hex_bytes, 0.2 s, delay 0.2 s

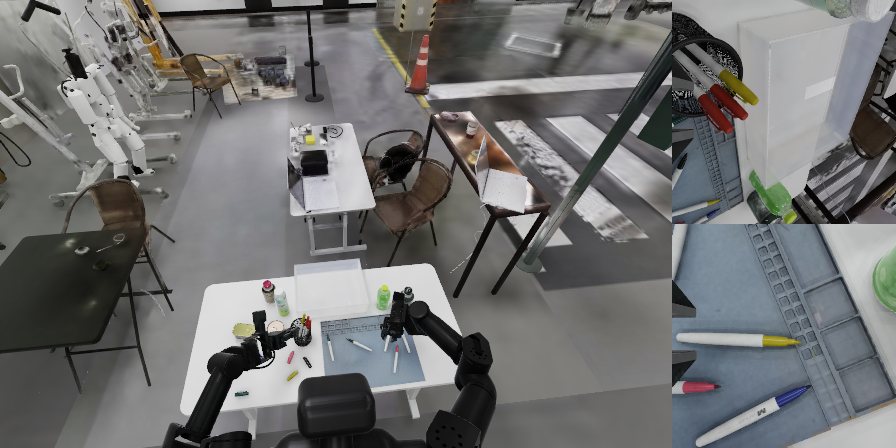R 199 1273 583, -6 100 3, 96 7 -28, 25. L -195 1188 574, 58 53 62, 79 -56 -26, 29. Camera 1349, -1 71 70, 100 2 0

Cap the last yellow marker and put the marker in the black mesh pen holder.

7FD7EF80E7F97F0805C2B7587C87C58D978350EBB2
